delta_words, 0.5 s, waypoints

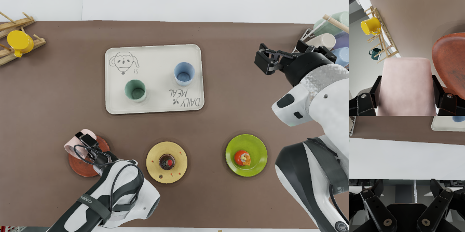R 251 505 232, -8 67 74, -100 -2 -9, 87. L -314 780 11, -76 34 55, -4 83 -56, 69. Camera 862, 1 99 12, 100 -1 0

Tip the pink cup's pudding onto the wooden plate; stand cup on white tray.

R right 0 open 1 L left 1 up 5 away 10 tipaway 2 tipright 2 close 40
